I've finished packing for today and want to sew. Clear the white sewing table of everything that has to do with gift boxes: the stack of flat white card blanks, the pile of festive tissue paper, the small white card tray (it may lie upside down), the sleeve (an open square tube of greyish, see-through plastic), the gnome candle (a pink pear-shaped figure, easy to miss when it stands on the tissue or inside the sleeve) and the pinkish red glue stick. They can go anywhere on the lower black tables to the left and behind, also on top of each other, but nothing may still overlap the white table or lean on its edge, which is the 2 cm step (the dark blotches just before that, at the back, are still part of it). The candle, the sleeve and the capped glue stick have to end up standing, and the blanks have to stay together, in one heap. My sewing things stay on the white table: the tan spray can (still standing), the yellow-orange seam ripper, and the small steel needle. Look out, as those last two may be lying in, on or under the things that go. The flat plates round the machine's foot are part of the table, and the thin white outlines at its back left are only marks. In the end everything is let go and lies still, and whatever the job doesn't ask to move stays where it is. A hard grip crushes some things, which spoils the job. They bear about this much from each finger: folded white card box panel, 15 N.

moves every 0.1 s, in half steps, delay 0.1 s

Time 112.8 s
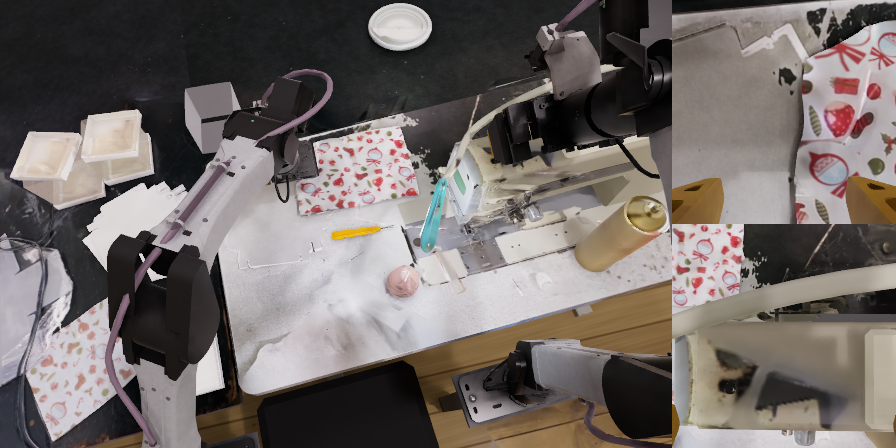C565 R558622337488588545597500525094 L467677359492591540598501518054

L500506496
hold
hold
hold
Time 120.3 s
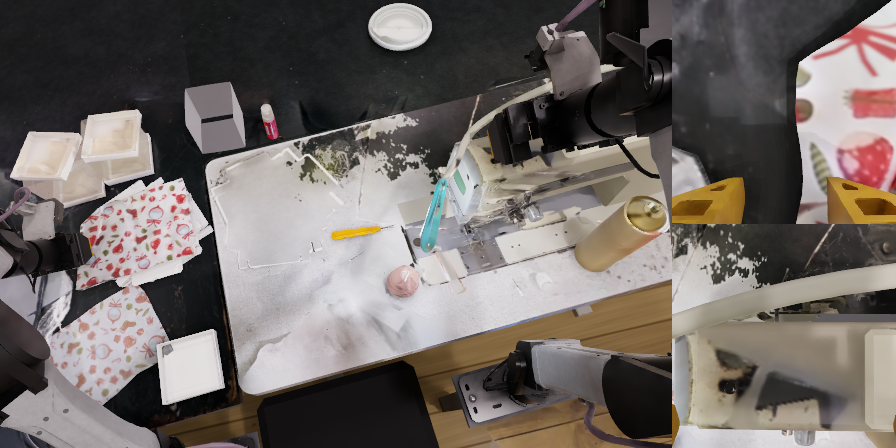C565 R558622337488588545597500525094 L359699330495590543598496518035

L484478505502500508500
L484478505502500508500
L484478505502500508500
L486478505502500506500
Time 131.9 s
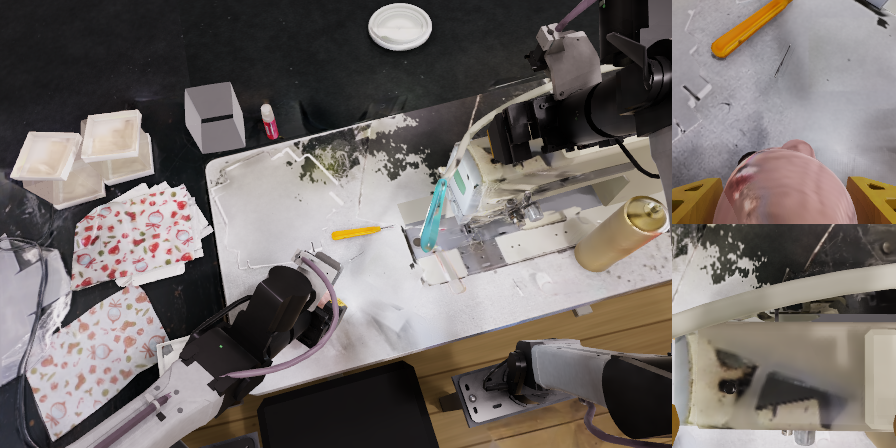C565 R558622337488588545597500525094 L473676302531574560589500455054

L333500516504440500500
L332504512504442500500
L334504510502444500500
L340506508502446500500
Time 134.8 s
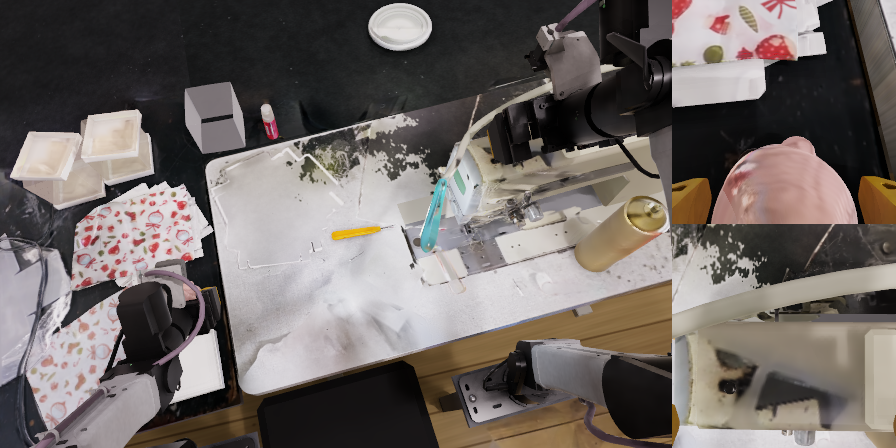C565 R558622337488588545597500525094 L420695306489573568599501516080

hold
L501478490
L505460478
L508426463
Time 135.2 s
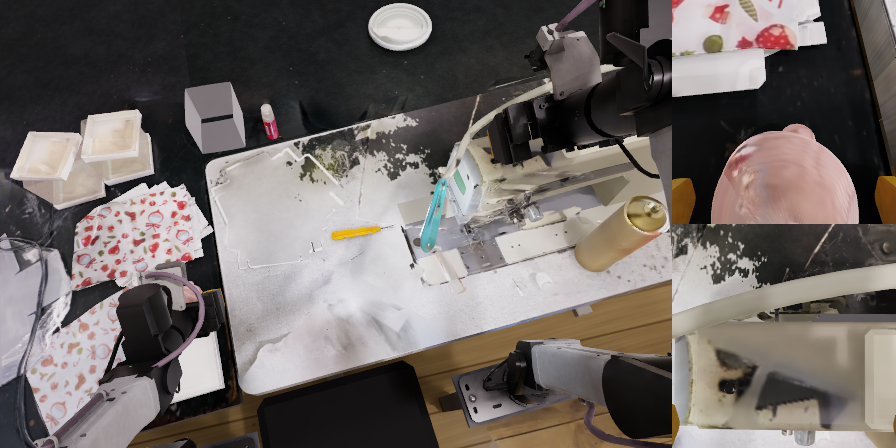C565 R558622337488588545597500525094 L421692301489575565599501516080

L509404455508500500500
L504380466508500500500
L495360484508498500500
L475344516498494498500
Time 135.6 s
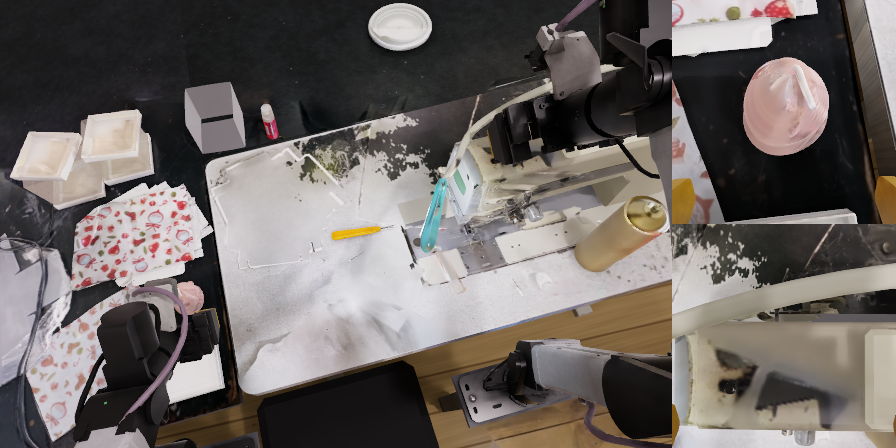C565 R558622337488588545597500525094 L421677292488578561598500518080

L464340536486494497500
L457344553480494495500
L457356551478496495500
L463382544482496495500
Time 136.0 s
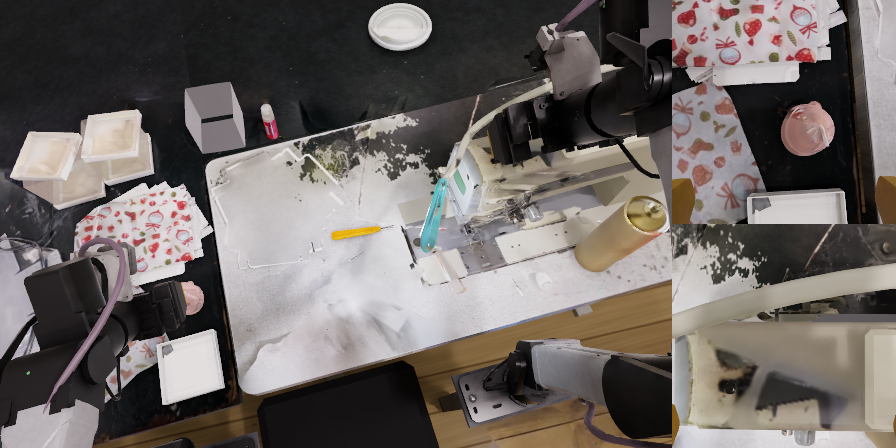C565 R558622337488588545597500525094 L414655297488588547597500524080

L468396540490498497500
L480428527494500498500
L487448521496500498500
L495468512
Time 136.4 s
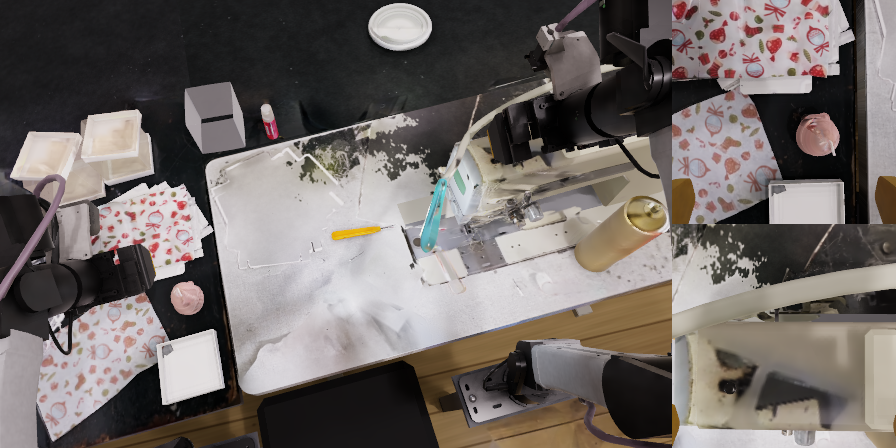C565 R558622337488588545597500525094 L411645301489590541597501525080

L497478510
L500484506
L500484504
L500484506
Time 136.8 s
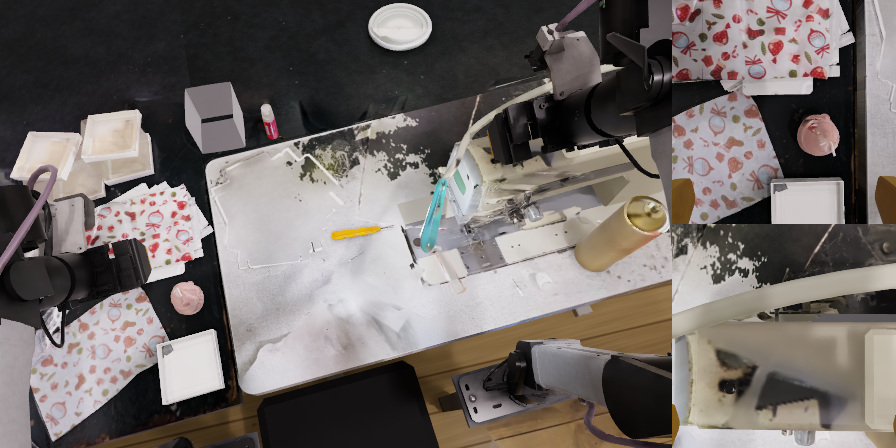C565 R558622337488588545597500525094 L410644301489591541597501525080

L500488504
L500494502
hold
hold
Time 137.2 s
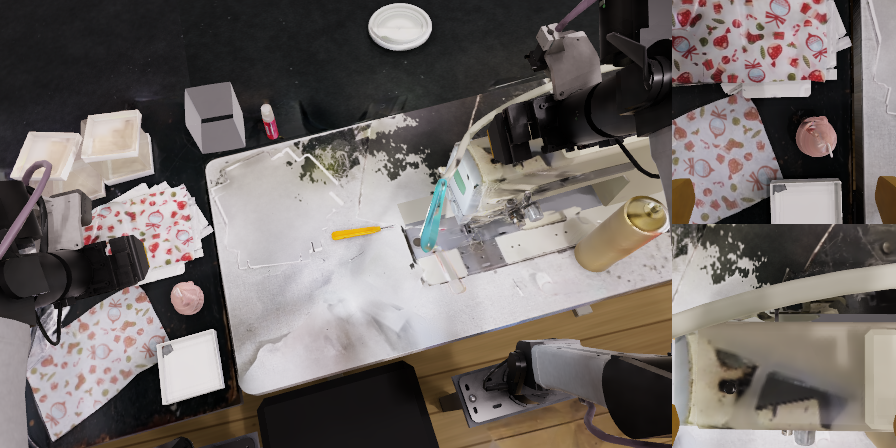C565 R558622337488588545597500525094 L410642302489590542597500525080

hold
hold
hold
hold
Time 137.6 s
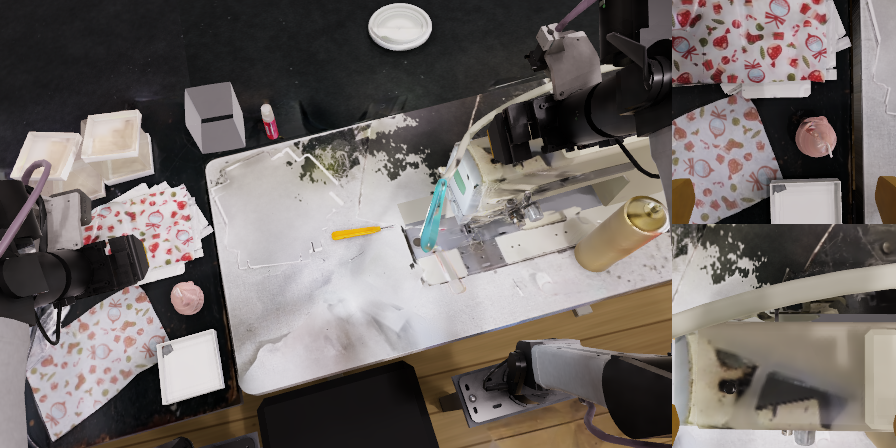C565 R558622337488588545597500525094 L410642302489590542597500525080

hold
hold
hold
hold
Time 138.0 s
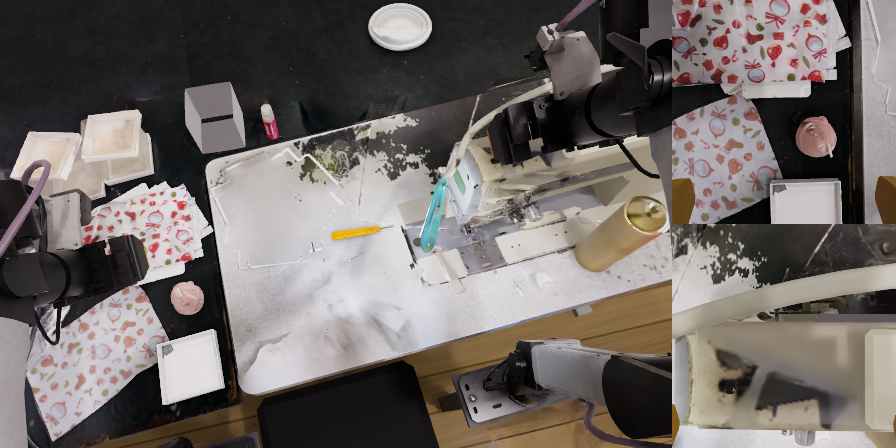C565 R558622337488588545597500525094 L410642302489590542597500525080

hold
hold
hold
hold
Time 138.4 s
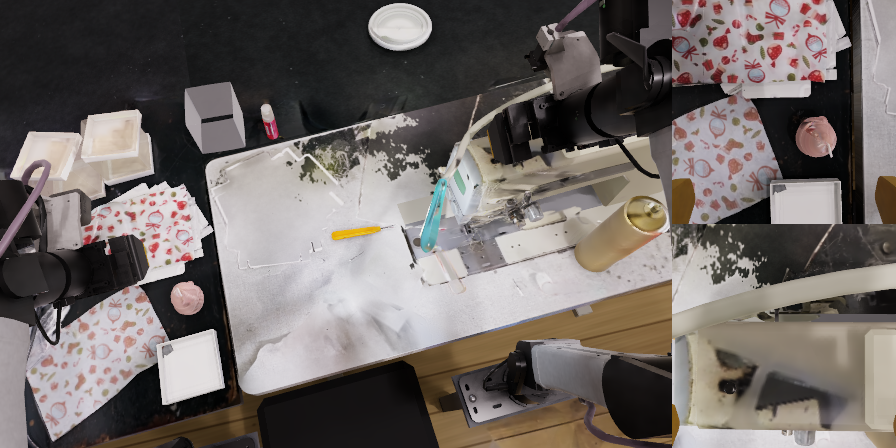C565 R558622337488588545597500525094 L410642302489590542597500525080

done
